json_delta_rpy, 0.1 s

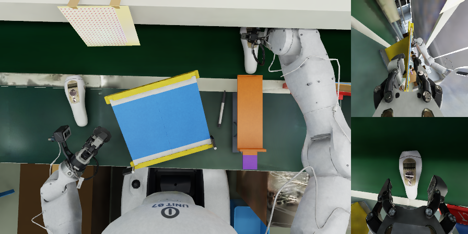R 610 -291 79, 39 13 -91, 2 -99 -14, 100. L 263 231 148, 72 -67 16, -29 -9 95, 21. Camera 298 -12 962, 3 1 -100, 0 -100 -1

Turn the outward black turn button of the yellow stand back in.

{"left": {"position": {"x": -18.7, "y": 3.6, "z": -4.8}, "rotation": {"roll": -0.8, "pitch": 4.9, "yaw": -1.2}, "grip": 0.52}}
